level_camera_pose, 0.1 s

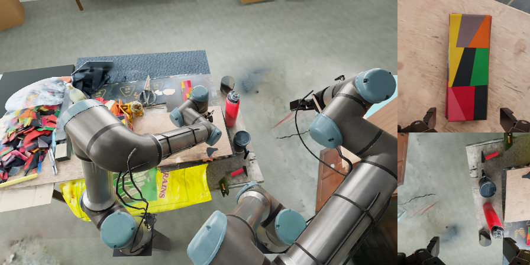R 382 622 461, -1 89 46, -100 -1 0, 87. L 3 991 583, 0 100 -1, 87 1 49, 87. Camera 1046, 0 86 50, 100 0 0
R596656365499589546400499500087 L501748396500600499587501549087

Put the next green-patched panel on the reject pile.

R596656365499589546400499500088 L501748395500600499587501549087
